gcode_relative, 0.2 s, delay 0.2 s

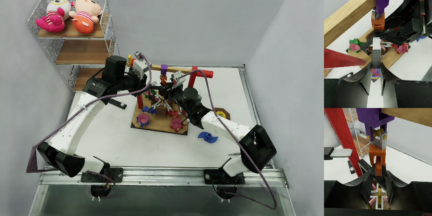R 375 8 261, 79 61 -3, 61 -79 0, 26. L 318 95 324, 54 -66 -52, -77 -63 1, 17. Camera -160 31 953, 51 -2 -86, 1 -100 3

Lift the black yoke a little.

T1 G91 G1 X0.4 Y-0.4 Z0.3 A0.0 B0.0 C0.0 S0.0
T2 G91 G1 X0.0 Y0.0 Z0.0 A0.0 B0.0 C0.0 S0.0
